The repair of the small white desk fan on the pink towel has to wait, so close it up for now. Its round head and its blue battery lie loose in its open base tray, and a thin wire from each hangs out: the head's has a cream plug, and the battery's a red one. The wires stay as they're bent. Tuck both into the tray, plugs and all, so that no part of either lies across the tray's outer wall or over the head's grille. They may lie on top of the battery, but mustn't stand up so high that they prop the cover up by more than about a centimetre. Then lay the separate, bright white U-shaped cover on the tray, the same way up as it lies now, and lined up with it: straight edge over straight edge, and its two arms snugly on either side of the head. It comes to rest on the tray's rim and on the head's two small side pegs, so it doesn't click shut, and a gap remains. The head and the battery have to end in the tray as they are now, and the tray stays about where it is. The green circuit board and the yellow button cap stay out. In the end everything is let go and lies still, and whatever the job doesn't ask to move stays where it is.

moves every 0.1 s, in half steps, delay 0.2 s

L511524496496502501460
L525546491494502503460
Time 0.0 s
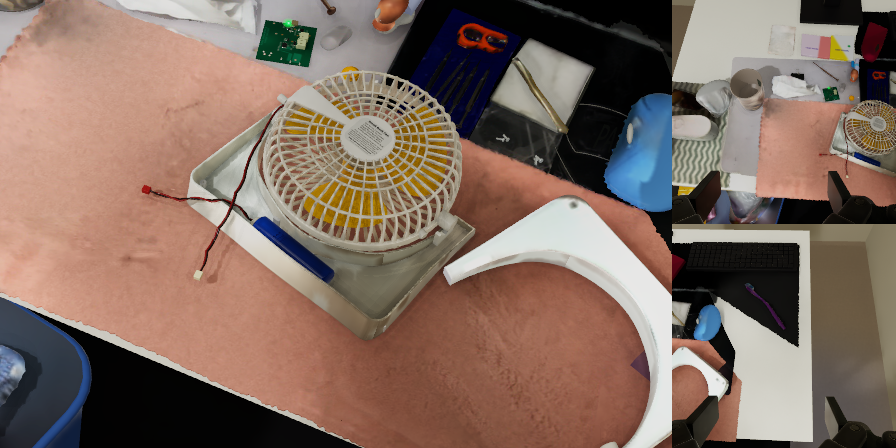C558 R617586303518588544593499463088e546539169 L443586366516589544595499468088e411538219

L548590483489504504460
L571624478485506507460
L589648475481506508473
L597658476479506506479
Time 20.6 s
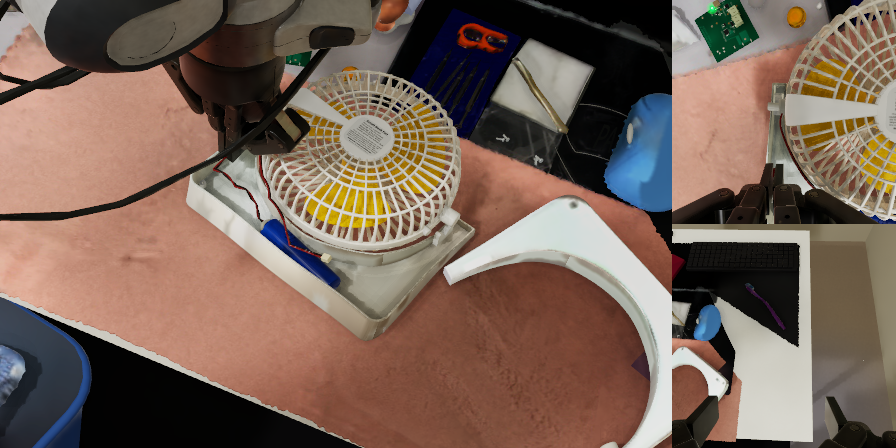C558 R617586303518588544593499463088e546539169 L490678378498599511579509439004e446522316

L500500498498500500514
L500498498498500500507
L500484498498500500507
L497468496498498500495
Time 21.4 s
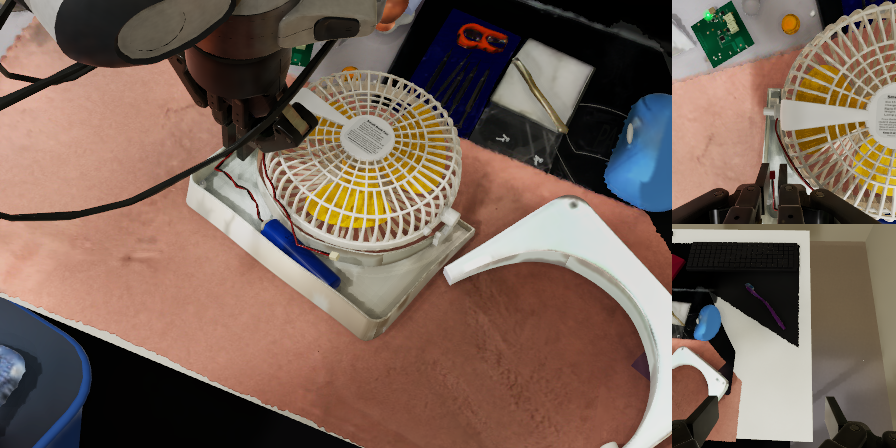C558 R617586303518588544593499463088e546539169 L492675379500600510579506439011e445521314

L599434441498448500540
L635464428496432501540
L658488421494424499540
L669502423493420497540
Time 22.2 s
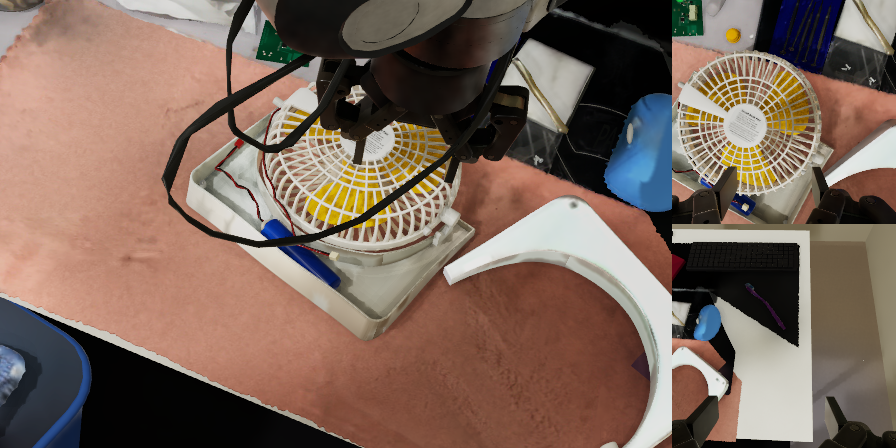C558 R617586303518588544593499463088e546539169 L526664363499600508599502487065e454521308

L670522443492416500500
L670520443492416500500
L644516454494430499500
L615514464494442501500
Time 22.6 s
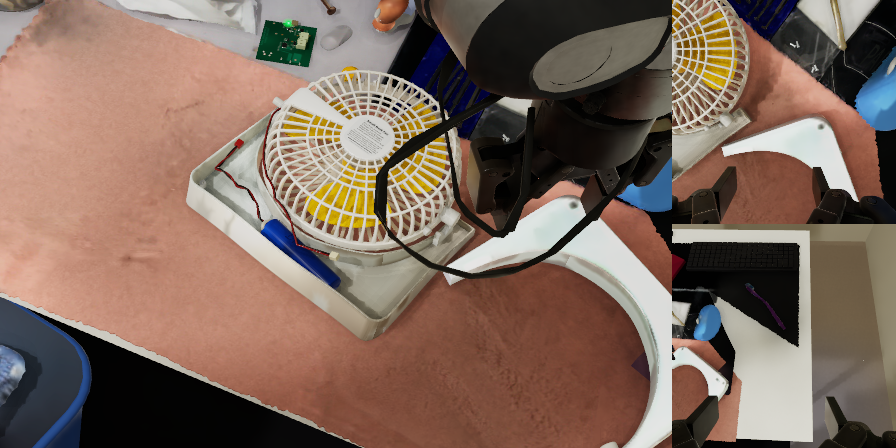C558 R617586303518588544593499463088e546539169 L555667352501600503595499531066e468529312

L568508483496462503500
L530504496497476505500
L507498503499486504500
L496494503499490504500
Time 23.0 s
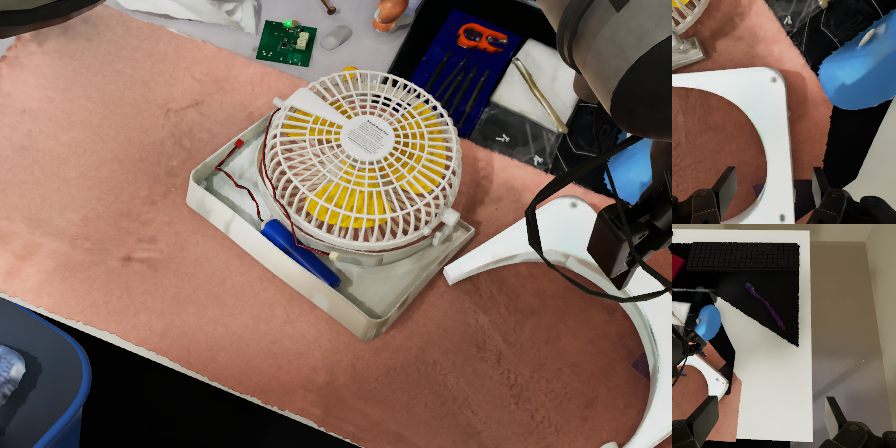C558 R617586303518588544593499463088e546539169 L570669348502600501587498550066e476536312

L496492499499490504500
L497492494499492504500
L497494494501494504500
L499494494
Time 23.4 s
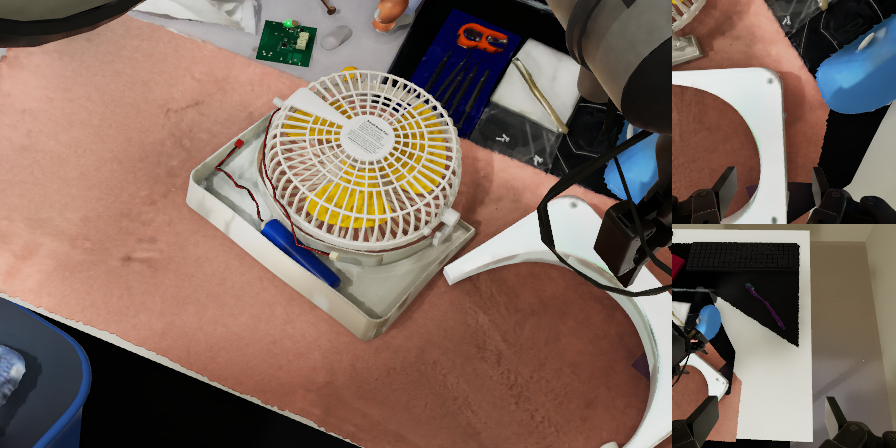C558 R617586303518588544593499463088e546539169 L570669349501600500585499552066e477537312

L499496496
L498496498
L496496501
L494496503
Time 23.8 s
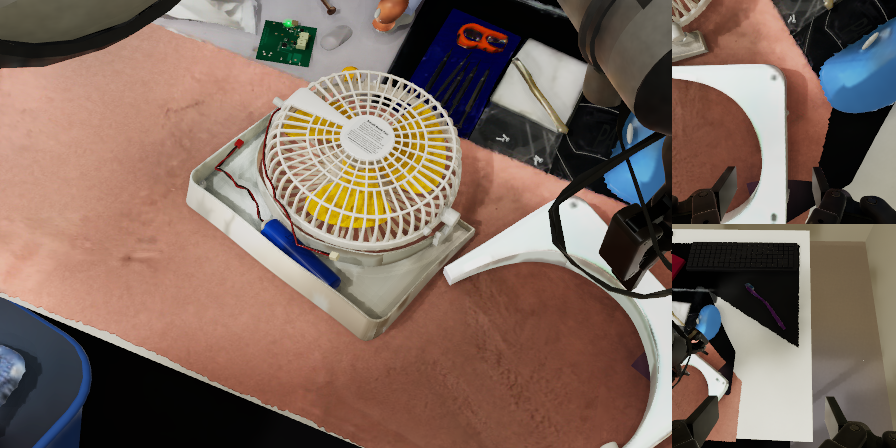C558 R617586303518588544593499463088e546539169 L570669348500600500584500554066e478537311

L494496501
L496496501
L498496498
L498496498
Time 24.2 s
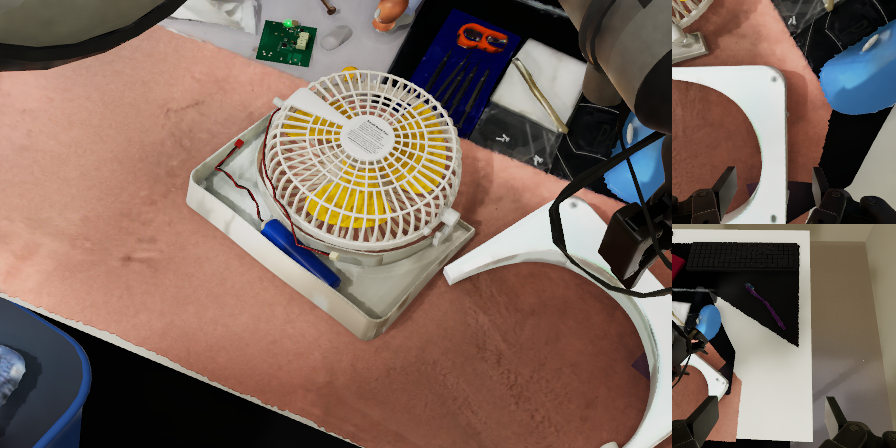C558 R617586303518588544593499463088e546539169 L570669348500600501584500554066e478537311

L496498499
L496498499
L495500497
L495500497
L495500497
L495510495
L495518495
L497534493
L499548492
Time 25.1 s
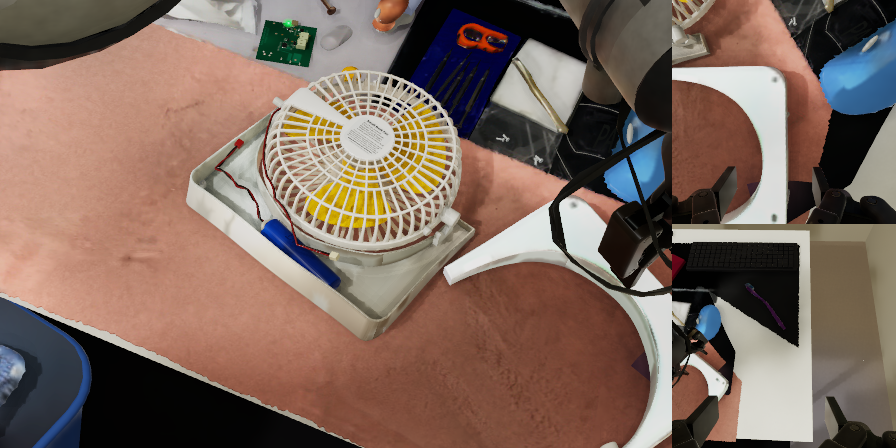C558 R617586303518588544593499463088e546539169 L569669348499600500584501554066e478537311

L503556495
L510562500
L515558503
L518552507
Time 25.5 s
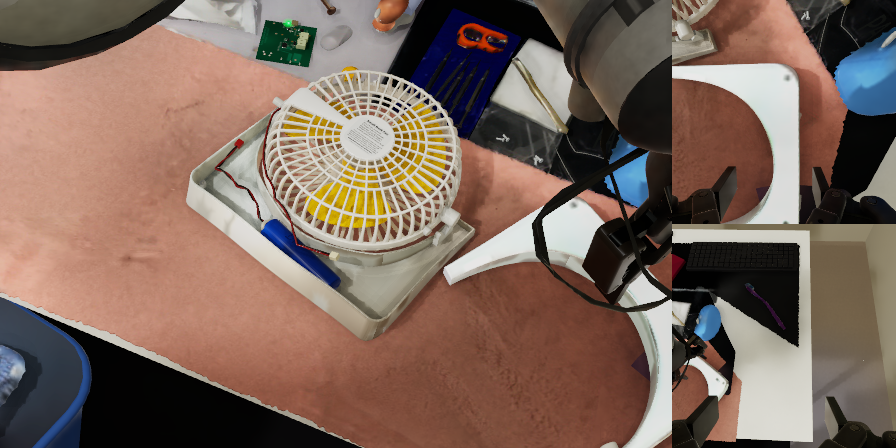C558 R617586303518588544593499463088e546539169 L567673346498600499584502553066e479537312

L518540507
L520530508
L520522508
L520518510
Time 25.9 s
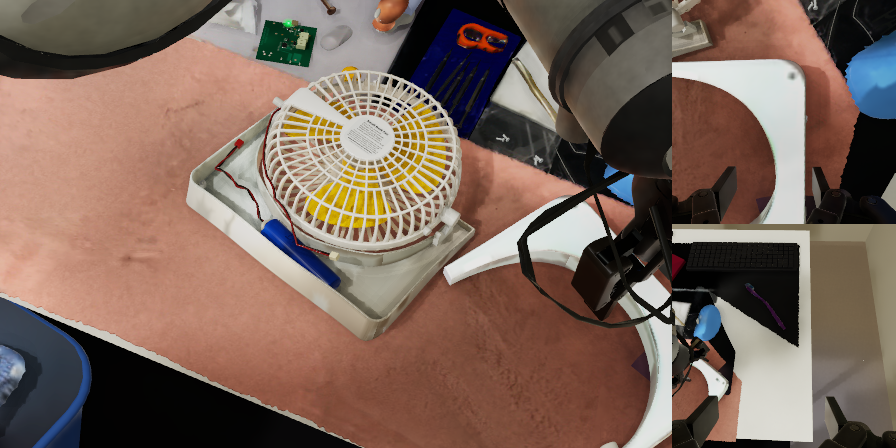C558 R617586303518588544593499463088e546539169 L567677346498600499584502554066e480539313

L520518510
L520518510
L518518509
L516516507
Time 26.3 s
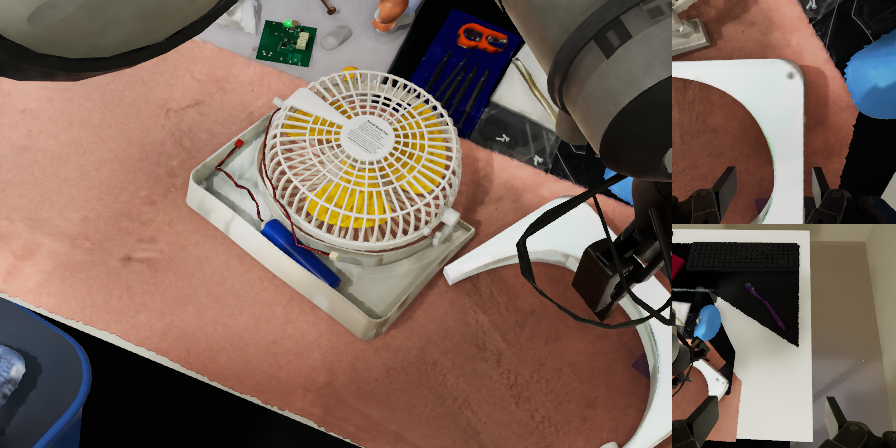C558 R617586303518588544593499463088e546539169 L567677346499600499584501554066e480540313

L512510508
L507504507
L503500506
L501496504
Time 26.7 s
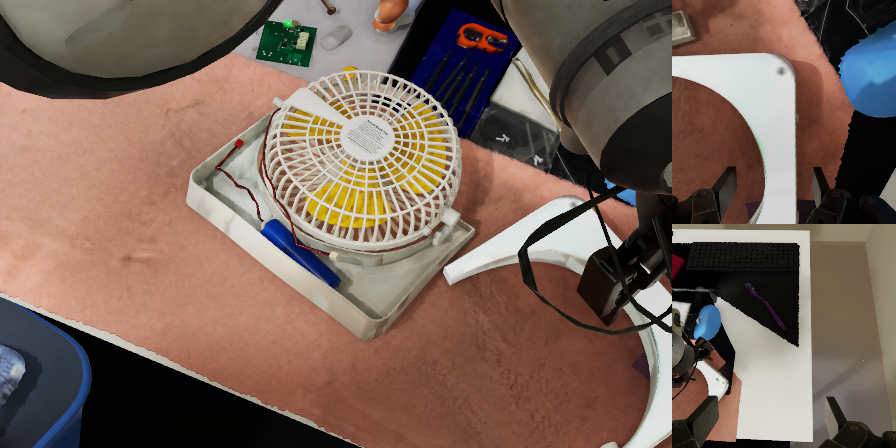C558 R617586303518588544593499463088e546539169 L569680346500600500585500553066e482541313

L496496501
L496496499
L494498499
L496498499
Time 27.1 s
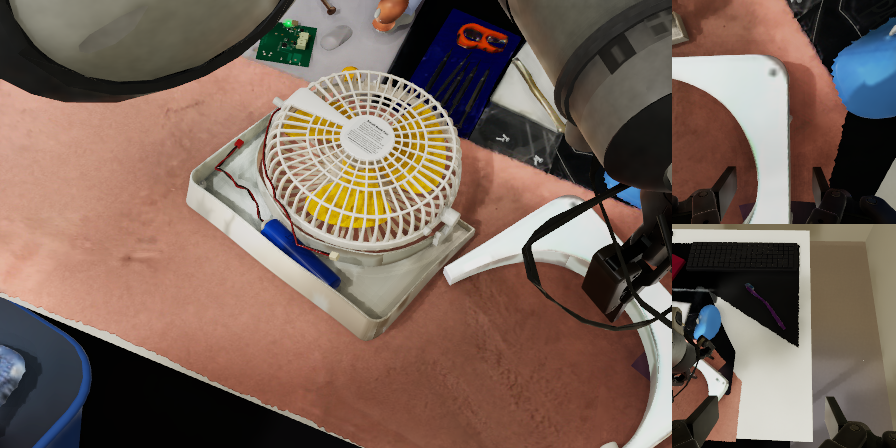C558 R617586303518588544593499463088e546539169 L570680347500600501585499553066e482542313

L495498497
L495498497
L495498497
L495498497
L496498499498502500460
L498500500498502500460
L498500500498502500460
L498500500498502500460
L498500500498502500469
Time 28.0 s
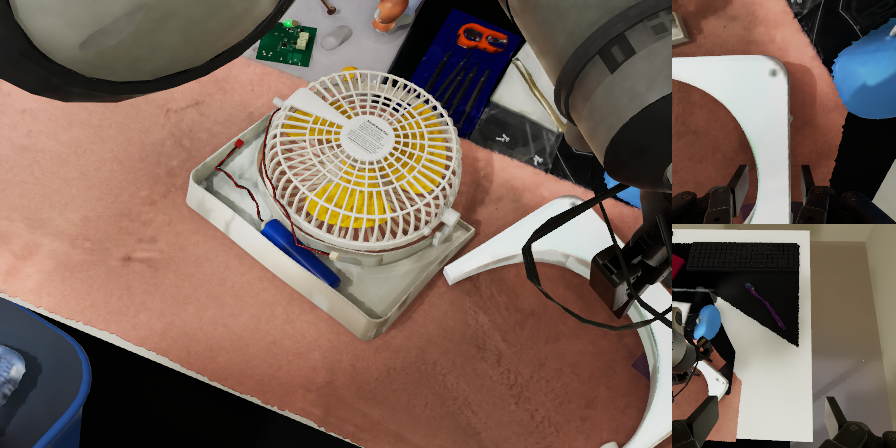C558 R617586303518588544593499463088e546539169 L570680347500600501585500553031e482542313

L498500500498502500473
L498482500498502500473
L498464500498502500473
L500430500
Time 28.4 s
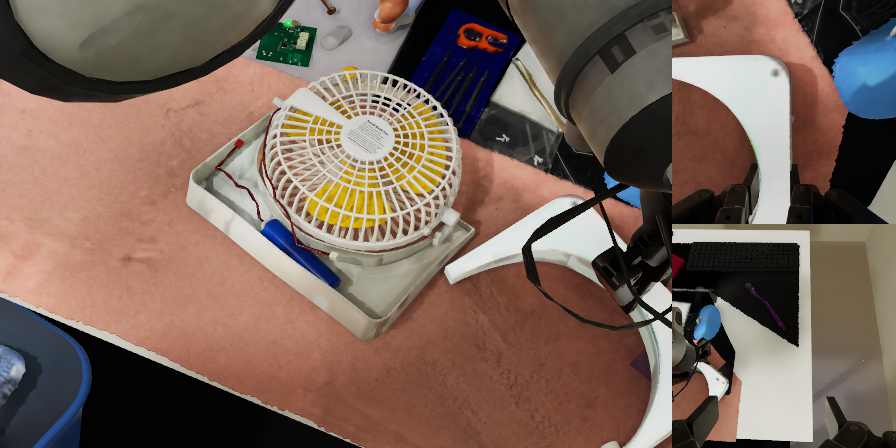C558 R617586303518588544593499463088e546539169 L570680347500600501585500553028e482541313

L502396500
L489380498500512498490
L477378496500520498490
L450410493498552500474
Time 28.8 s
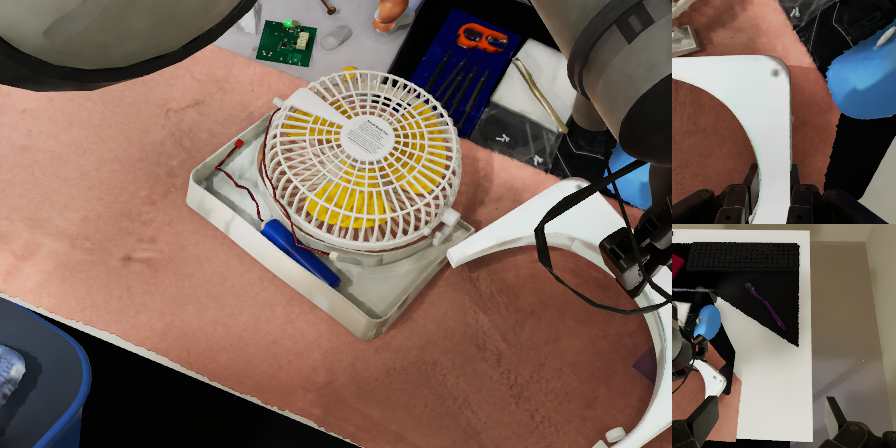C558 R617586303518588544593499463088e546539169 L570671348499600502585500553026e479538312

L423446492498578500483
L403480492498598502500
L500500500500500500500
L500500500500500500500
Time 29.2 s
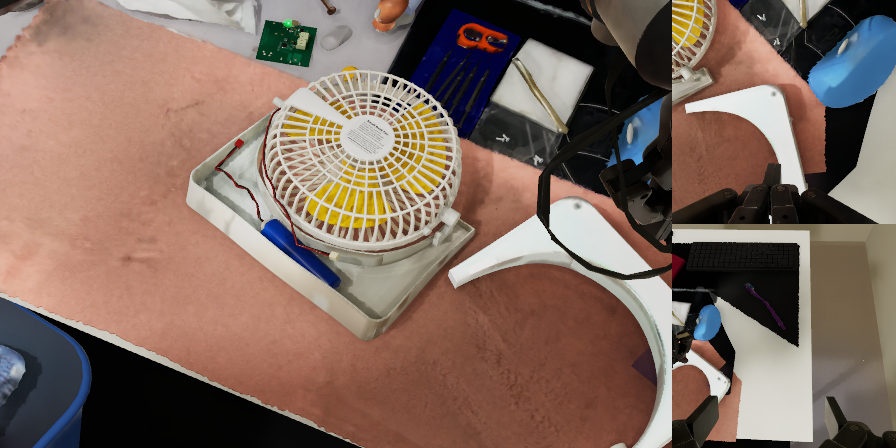C558 R617586303518588544593499463088e546539169 L563660350498600502597502523001e473531309

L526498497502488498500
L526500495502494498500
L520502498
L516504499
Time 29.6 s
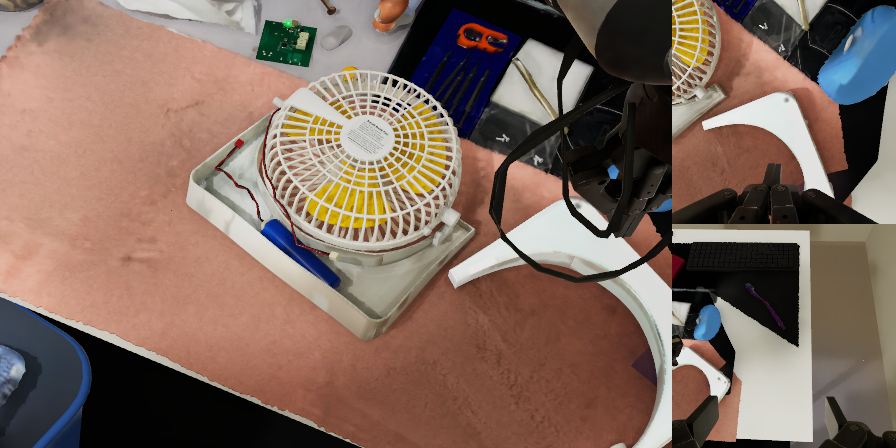C558 R617586303518588544593499463088e546539169 L561659350497600502598502521001e470529309

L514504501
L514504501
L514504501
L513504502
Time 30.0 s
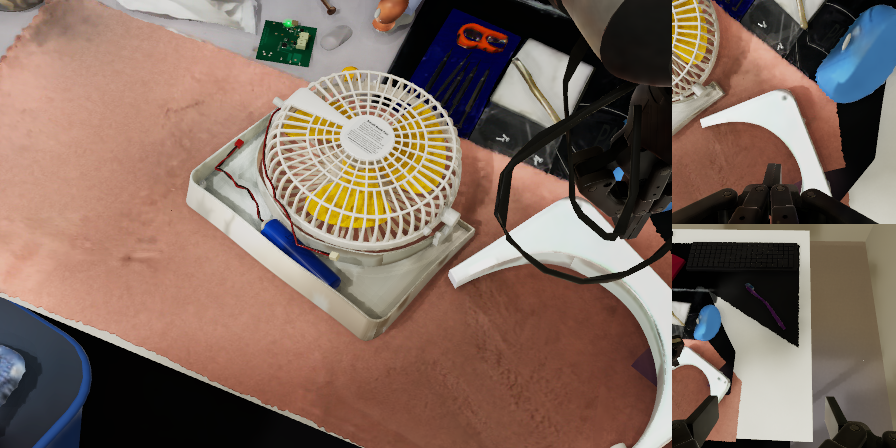C558 R617586303518588544593499463088e546539169 L562659349498600502598502522001e471530309

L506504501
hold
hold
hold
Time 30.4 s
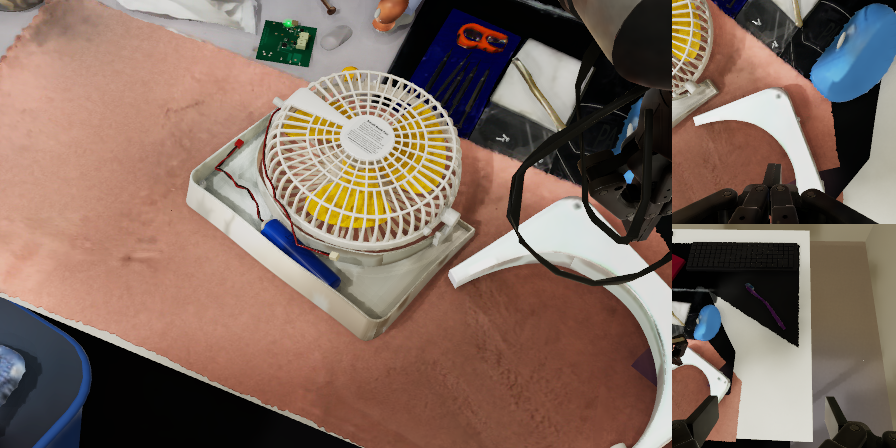C558 R617586303518588544593499463088e546539169 L563660349498600502597502523001e472530309

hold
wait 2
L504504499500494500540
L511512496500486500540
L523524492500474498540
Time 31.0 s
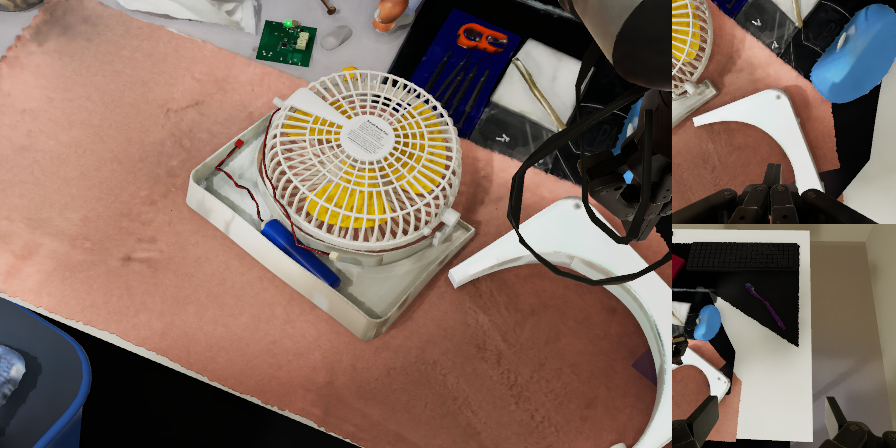C558 R617586303518588544593499463088e546539169 L563660350498600502597502523001e472531309

L535538489497466496540
L544548488497460496538
L551556488497456494525
L549558489497460493511
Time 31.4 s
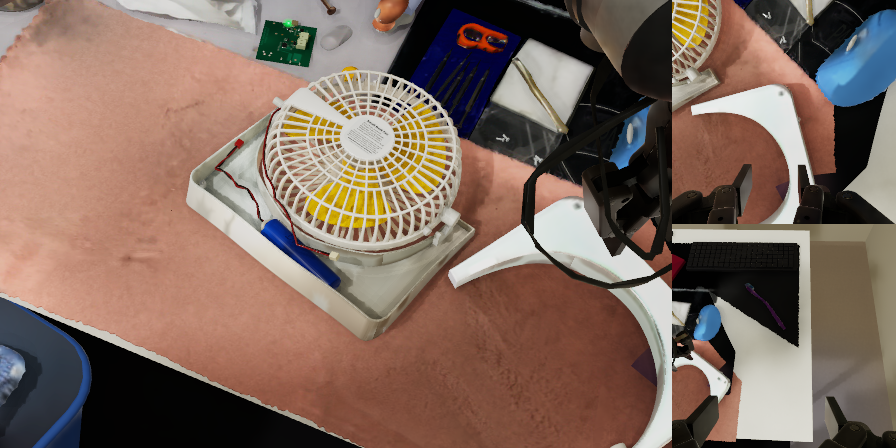C558 R617586303518588544593499463088e546539169 L565663348497600502593502538055e475533309

L545558489497466493500
L533554494495478493500
L524550496495486495500
L516548499495492495500
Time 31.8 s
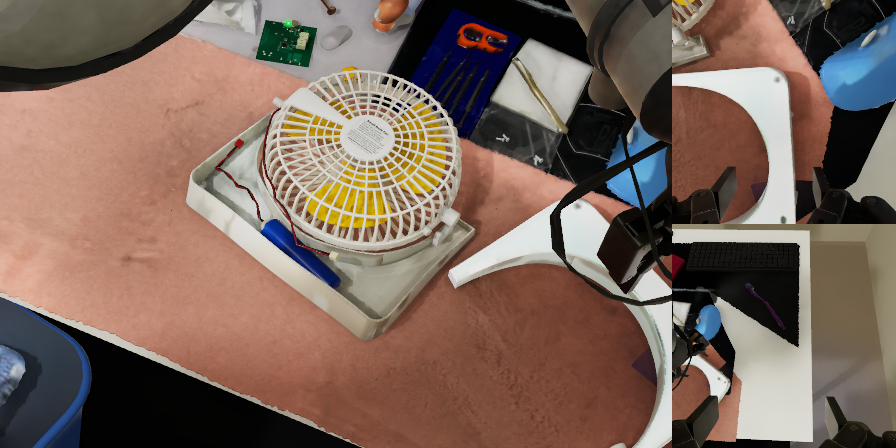C558 R617586303518588544593499463088e546539169 L570671347498600502585501553066e480538310

L514546497495494495500
L512540498497496494500
L511534496497496494500
L511522496497496496500
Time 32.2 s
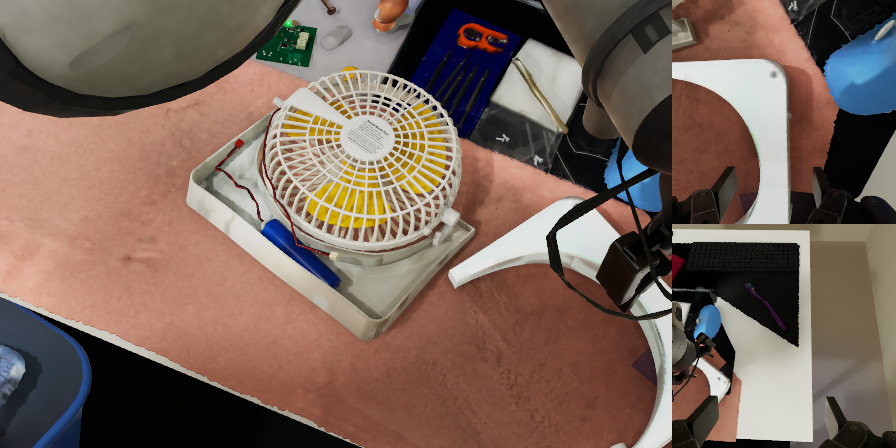C558 R617586303518588544593499463088e546539169 L571677347498600502584501554066e482541312

L511512496
L512504498
L512502498
L509502496
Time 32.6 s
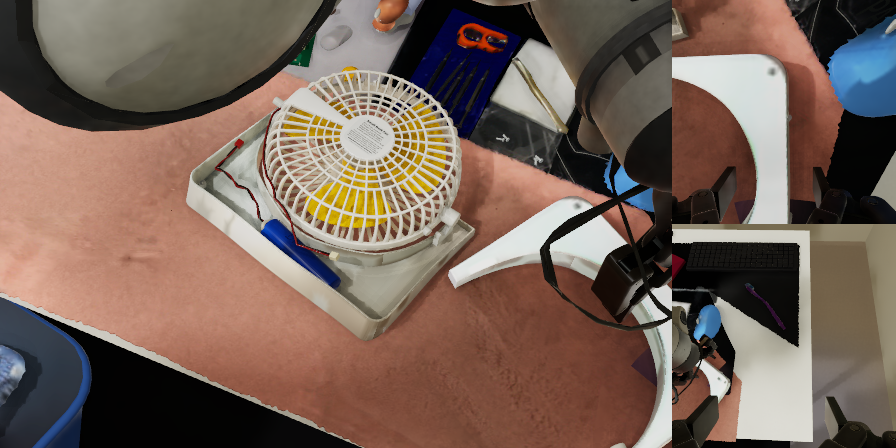C558 R617586303518588544593499463088e546539169 L571680347498600502584501555066e484543312

L507504495
L505504495
L504504497
hold
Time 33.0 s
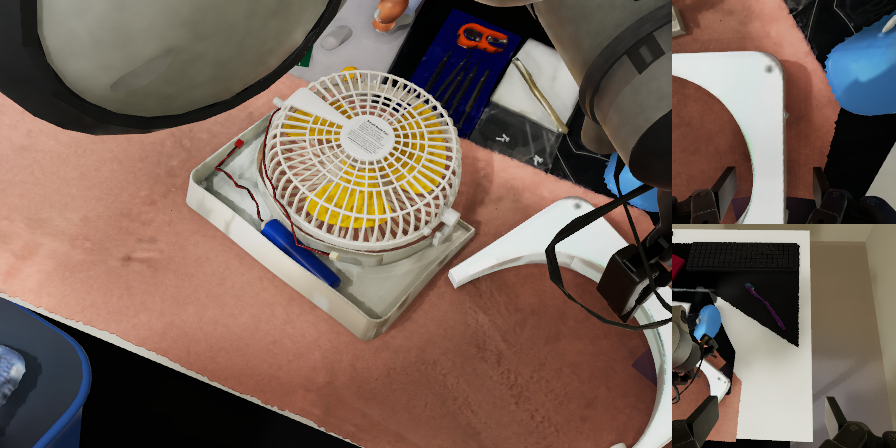C558 R617586303518588544593499463088e546539169 L572680347499600501583500556066e484543312

hold
hold
hold
hold
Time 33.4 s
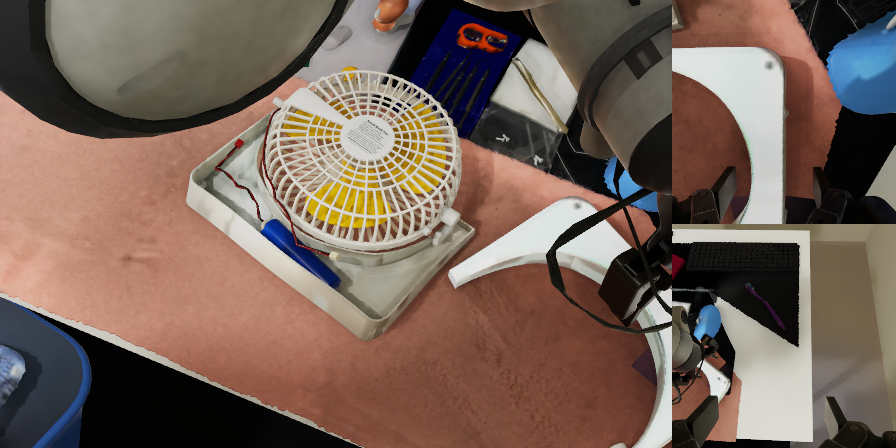C558 R617586303518588544593499463088e546539169 L573680347499600501582500557066e484544312

L490498502500506498486
L482498503498510498486
L482498503498508500460
L480498500498506500460
L481498497498504500460
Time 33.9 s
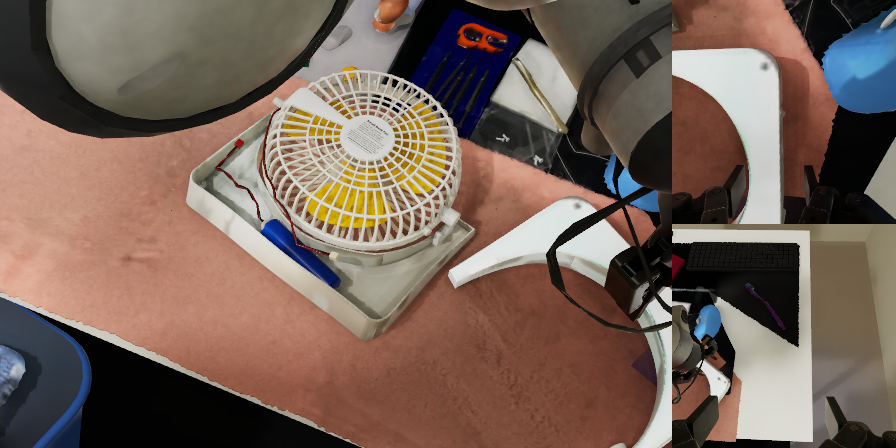C558 R617586303518588544593499463088e546539169 L573680347500600501584500554051e484544312

L483498495498502500466
L483498495498502500472
L483498495498502500472
L483484495498502500472
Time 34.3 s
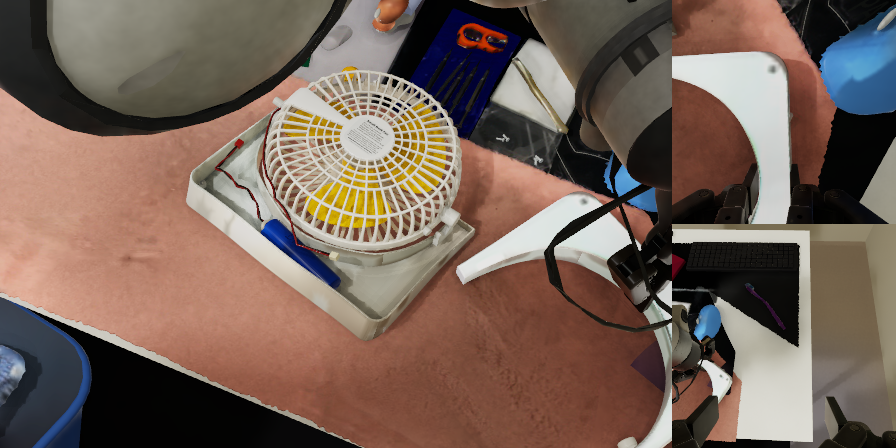C558 R617586303518588544593499463088e546539169 L573680348500600501584500554028e484543312

L483470495
L485442495
L489416494
L488394492
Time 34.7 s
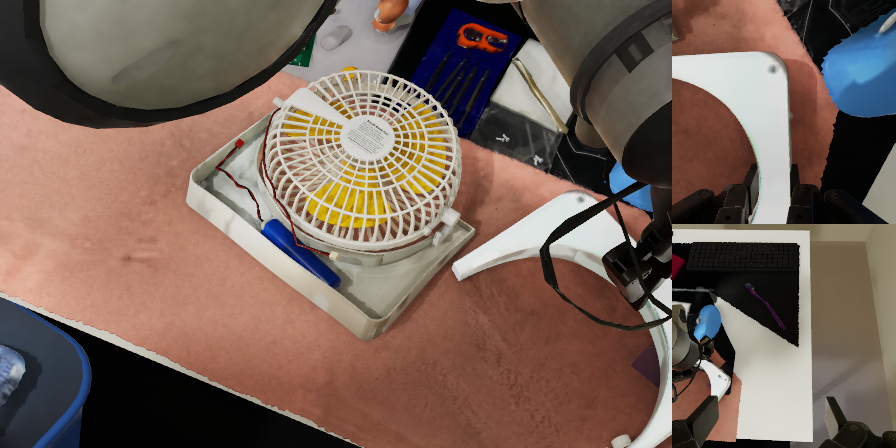C558 R617586303518588544593499463088e546539169 L572679348500600500585500553028e483542312

L484384491
L466398490501520504490
L448416494501540504490
L426446496501564504490
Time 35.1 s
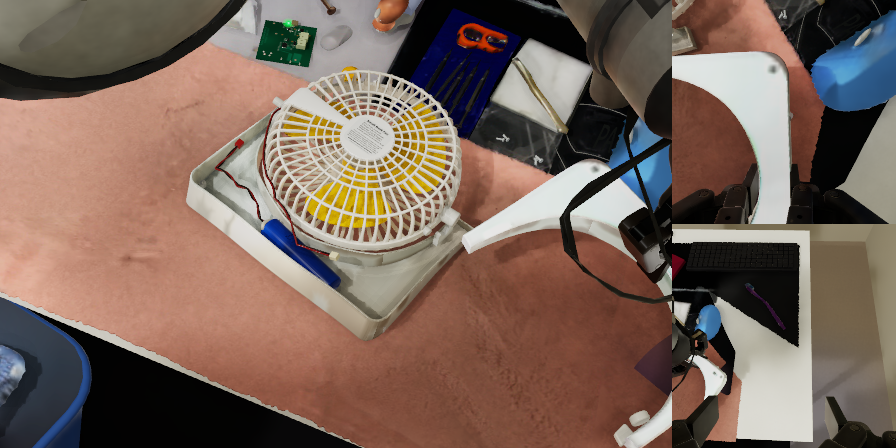C558 R617586303518588544593499463088e546539169 L572668349501600500585499552028e479537310

L410468499503580506490
L400482501503590506490
L399486503507594505490
L401486506509598502490
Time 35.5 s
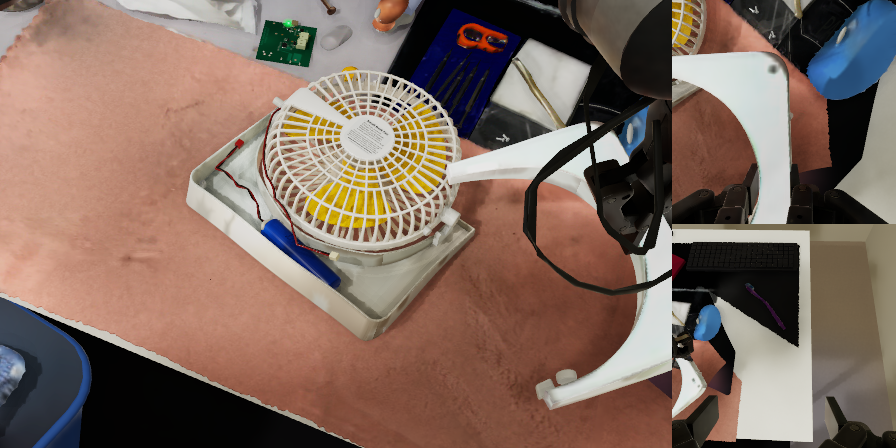C558 R617586303518588544593499463088e546539169 L562661349500600499599500517028e471530309

L401484506511598502490
L404482508511600502490
L404482508513600502490
L404480510513600502490
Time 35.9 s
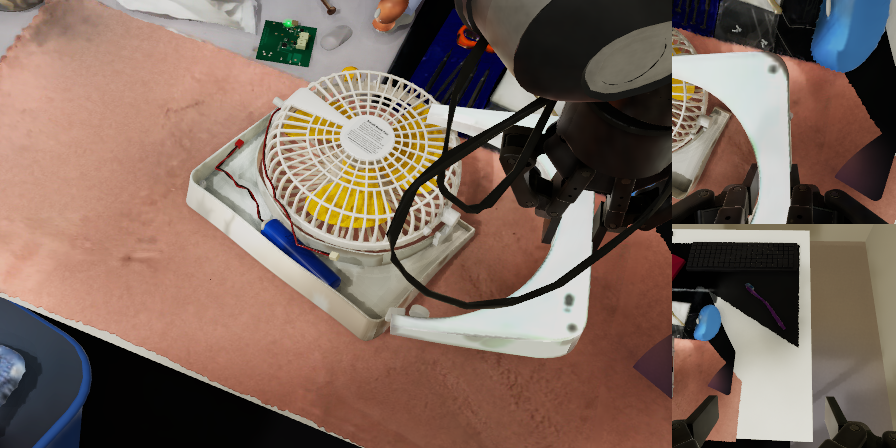C558 R617586303518588544593499463088e546539169 L551662349499600499596500473028e465526308

L404480510513600502490
L404480510513600502490
L405480512513600502490
L405480512513600502490
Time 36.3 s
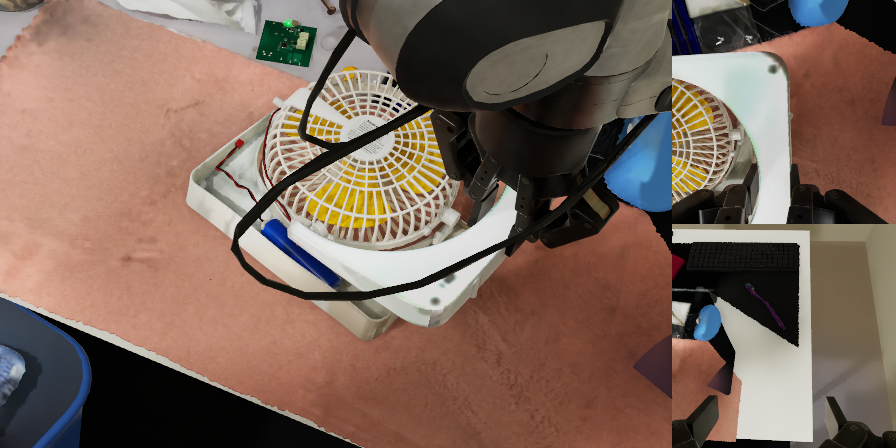C558 R617586303518588544593499463088e546539169 L536663350501600501566501425028e457521305

L406480510513600502490
L408480509513598502490
L410480507513598502490
L412480507511598502490
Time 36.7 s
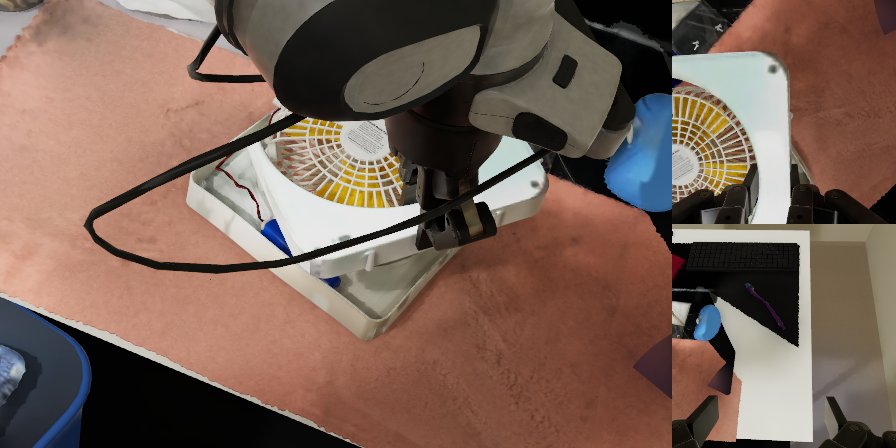C558 R617586303518588544593499463088e546539169 L522664352502600503520503402028e450517301

L413480504511598502490
L414480506510596500490
L416480506510596500490
L428478506510580500490
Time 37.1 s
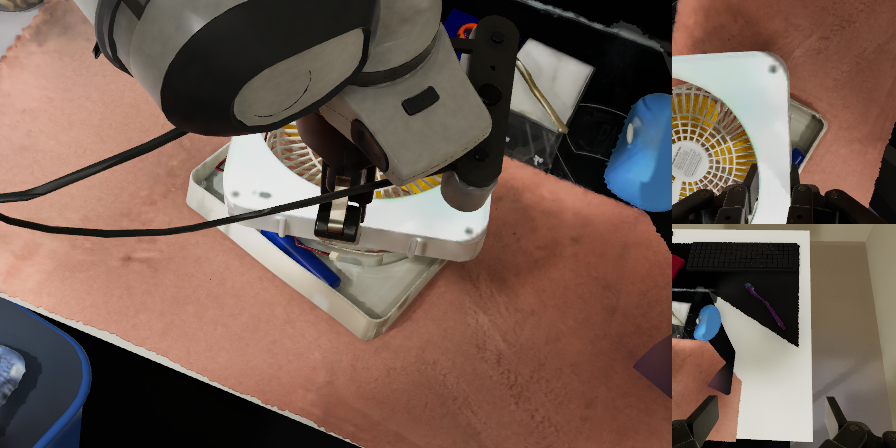C558 R617586303518588544593499463088e546539169 L509664353504600504469505405028e445515297

L442478507509564502490
L466476504508540500490
L487476505506522501490
L499478504506510499490
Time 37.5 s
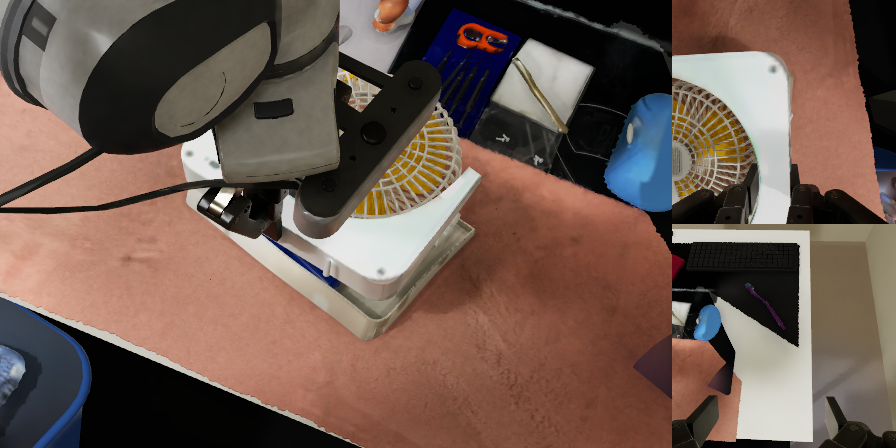C558 R617586303518588544593499463088e546539169 L498664354505600504437506423028e442513293

L503480504506504499490
L505480503
L505480503
L502482502
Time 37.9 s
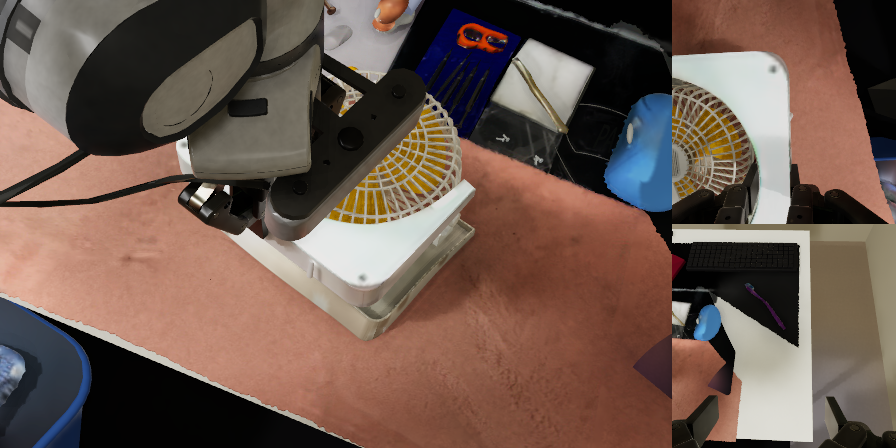C558 R617586303518588544593499463088e546539169 L498664354505600504434507425028e442513291

L502486500
L501492496
L501498496
L501502496
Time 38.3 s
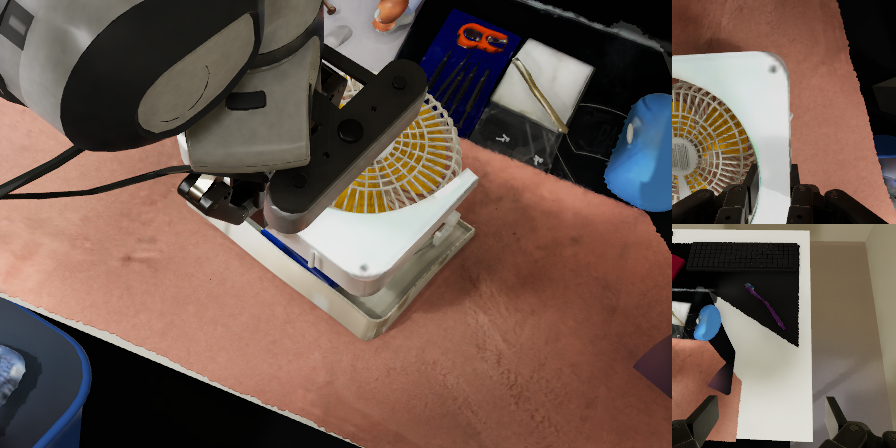C558 R617586303518588544593499463088e546539169 L498661355506600507434509426028e441512289

L502504498
L502504500
hold
hold
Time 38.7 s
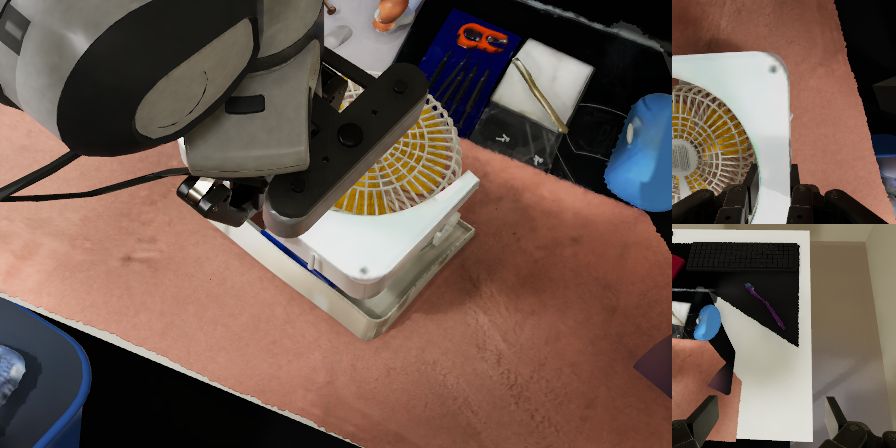C558 R617586303518588544593499463088e546539169 L498661354506600507433509426028e441512289

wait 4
L503512504
L505520505
L506536509
L508550513
L512558518
L514560520
L516556519
L518548521
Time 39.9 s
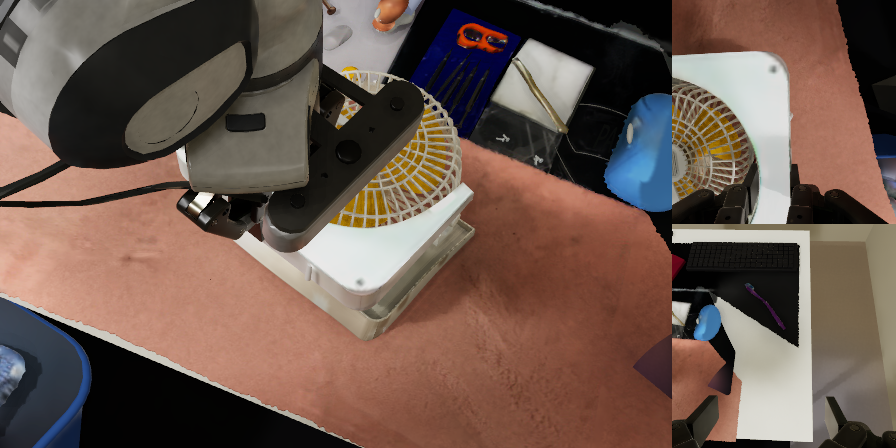C558 R617586303518588544593499463088e546539169 L498667354505600506434508426028e442514294

L520538519
L519530515
L519520513
L516514511
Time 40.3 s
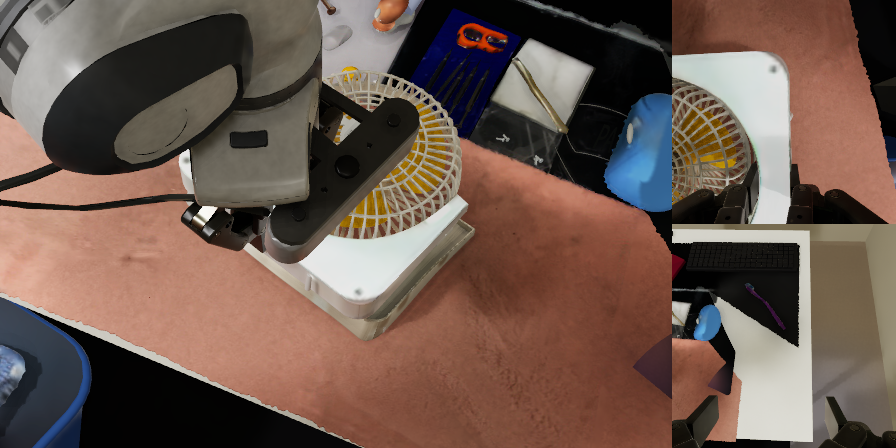C558 R617586303518588544593499463088e546539169 L498672355505600506434507425028e444516301

L514510510
L512508510
L512510510
L510510508
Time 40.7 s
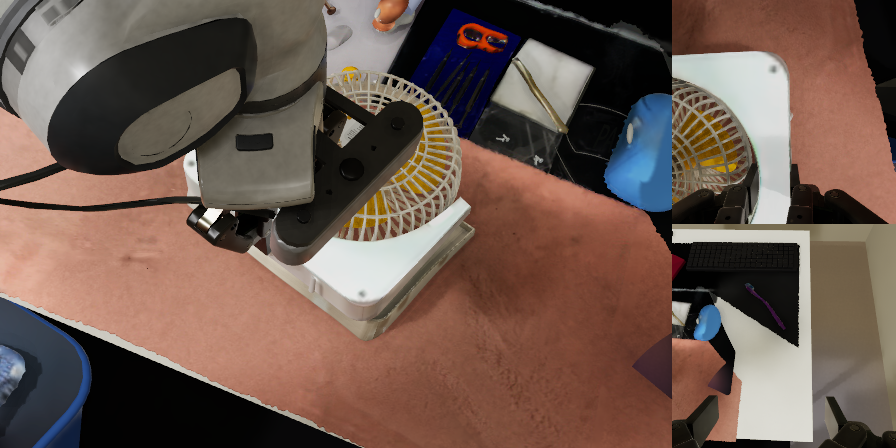C558 R617586303518588544593499463088e546539169 L499673356505600506434508425028e445516303

L507508507
L505506503
hold
hold
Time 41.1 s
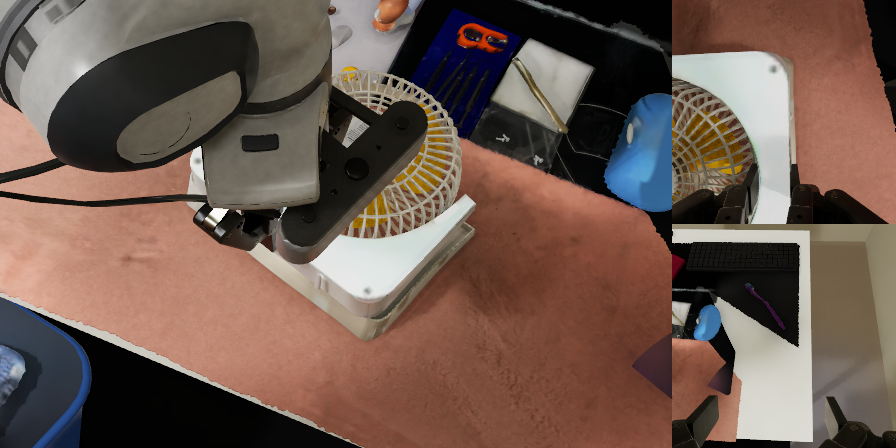C558 R617586303518588544593499463088e546539169 L500673357506600506434508425028e445517304

hold
hold
L500500498500498500514
L500500498500498500505
L500500498500498500505
